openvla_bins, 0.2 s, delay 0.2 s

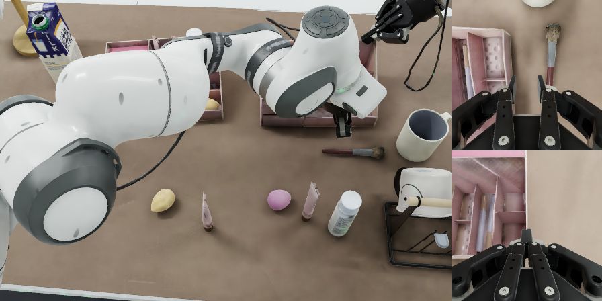R 323 -254 996, -61 38 69, 3 -87 50, 3. L 257 -55 951, 32 40 86, -6 91 -41, 33. Camera 863, -4 -50 -86

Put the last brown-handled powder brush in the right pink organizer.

128 128 128 128 128 128 0 127 133 128 126 128 130 95
